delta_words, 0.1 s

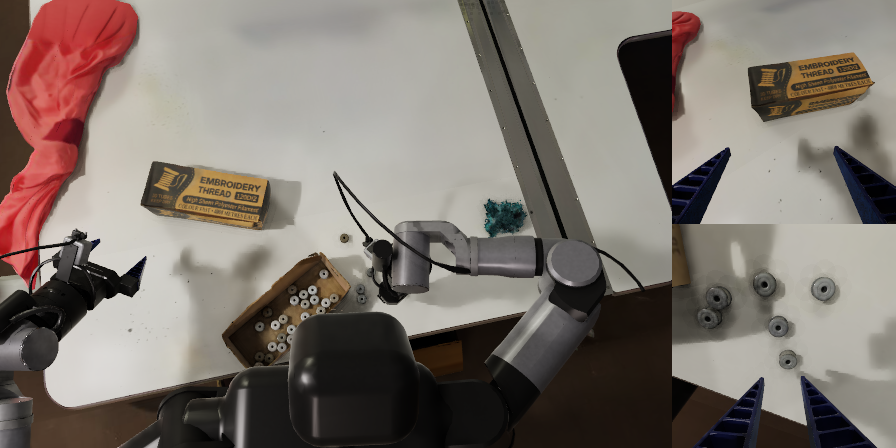R 160 1164 197, 1 100 -1, 73 0 68, 37. L -431 999 248, 27 60 75, 94 1 -35, 103. Camera 1221, 1 96 29, 100 -1 0

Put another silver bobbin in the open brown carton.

R right 5 down 8 tipaway 0 open 1
